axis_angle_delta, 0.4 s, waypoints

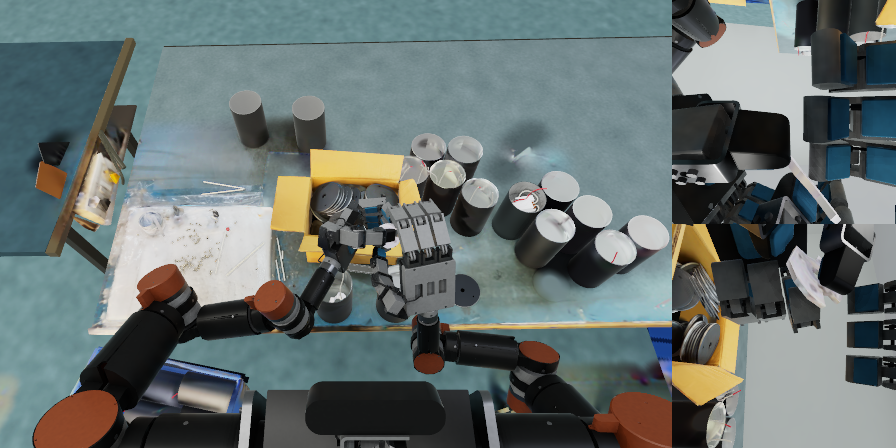R 415 -62 380, 85 27 -45, -52 47 -71, 66, tips -100 -55 142, -117 -137 144, -89 -153 141, -62 -169 138. L 428 -83 388, -38 -91 19, 77 -42 -49, 0, tips -97 76 128, -81 86 112, -49 88 91, -24 103 80. Camera -18 33 1232, 48 2 -88, 0 -100 -2

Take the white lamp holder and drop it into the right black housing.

right rotation: -0.05 1.00 -0.03 0.4; gripper: 3.4; thumb: 0.1 -0.8 -0.5; index: 1.0 1.4 -0.3; middle: 2.0 3.1 -1.2; ring: 1.8 3.2 -1.3
left position: 0.0 0.0 0.0; thumb: 0.0 0.0 0.0; index: 0.0 0.0 0.0; middle: 0.0 0.0 0.0; ring: 0.0 0.0 0.0
